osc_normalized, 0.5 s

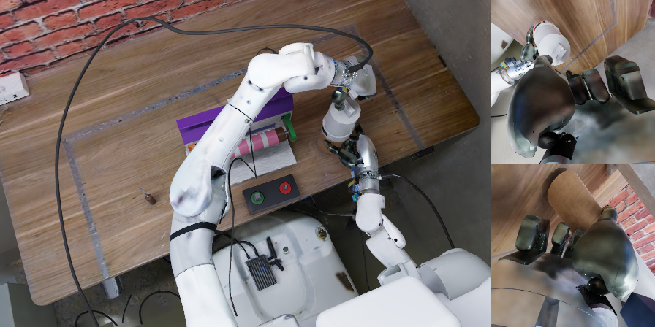R 442 -271 98, 90 41 -18, -41 91 2, 71, tips 36 -121 244, 36 -207 245, 32 -140 150, 53 -143 142, 67 -149 120. L 447 -267 326, -1 -1 -100, 11 -99 1, 41, tips -9 141 240, -9 194 238, 4 149 142, 22 153 132, 41 163 118. Camera 101 162 1357, 28 -12 -95, -39 -92 0

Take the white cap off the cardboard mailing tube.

[0.000, 0.000, 0.000, 0.000, 0.000, 0.000, 0.43, 0.000, 0.000, 0.000, 0.000, 0.000, 0.000, 0.000, 0.000, 0.000, 0.000, 0.000, 0.000, 0.000, 0.000, 0.000, 0.008, -0.037, -0.005, 0.007, -0.007, -0.035, 0.16, 0.000, 0.000, 0.000, 0.000, 0.000, 0.000, 0.000, 0.000, 0.000, 0.000, 0.000, 0.000, 0.000, 0.000, 0.000]
